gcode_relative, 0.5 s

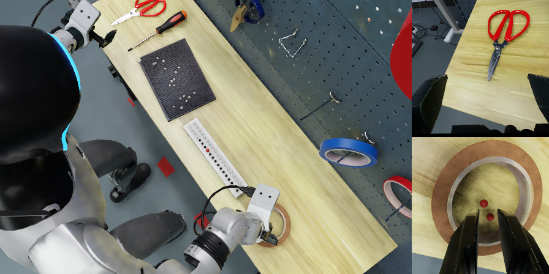R 275 -237 23, 35 -13 -93, 53 -78 32, 17. L 201 406 78, 72 46 -52, 35 -89 -31, 82. Camera 144 -193 873, 15 23 -96, 85 -53 0

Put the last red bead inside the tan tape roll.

T1 G91 G1 X0.2 Y3.3 Z24.5 A0.3 B0.0 C0.2 S16.6
